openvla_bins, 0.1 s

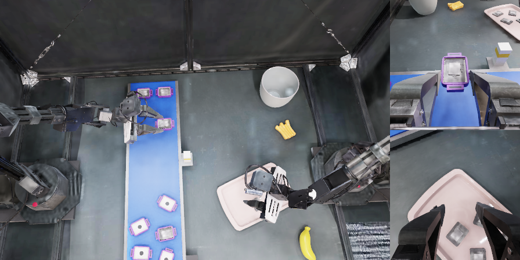R 159 189 945, -64 12 76, 32 -86 40, 41. L -111 -20 1003, 88 14 45, 4 93 -36, 37. Camera 1019, 0 -39 -92

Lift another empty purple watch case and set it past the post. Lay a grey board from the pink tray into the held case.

144 131 133 129 124 130 167 126 115 138 128 126 126 107
